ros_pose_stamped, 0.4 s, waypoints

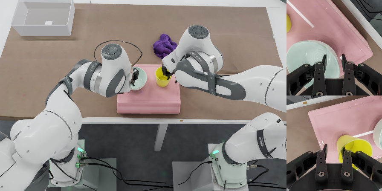R 291 -109 159, 2 14 -99, 23 96 14, 37. L 260 91 136, 14 -13 -98, -71 68 -19, 36. Camera -276 30 1121, 45 0 -89, 1 -100 1
right_pose: {position: {x: 0.2914, y: -0.1085, z: 0.1588}, orientation: {x: 0.117, y: 0.991, z: 0.069, w: 0.004}}
right_gripper: {position: 0.0367}
left_pose: {position: {x: 0.2597, y: 0.0907, z: 0.1365}, orientation: {x: -0.389, y: 0.916, z: -0.086, w: 0.040}}
left_gripper: {position: 0.0363}

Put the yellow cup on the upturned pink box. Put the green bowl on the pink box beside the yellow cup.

right_pose: {position: {x: 0.2913, y: -0.1361, z: 0.2306}, orientation: {x: 0.116, y: 0.991, z: 0.068, w: 0.005}}
right_gripper: {position: 0.0357}
left_pose: {position: {x: 0.2506, y: 0.1180, z: 0.2087}, orientation: {x: -0.389, y: 0.916, z: -0.084, w: 0.039}}
left_gripper: {position: 0.0364}
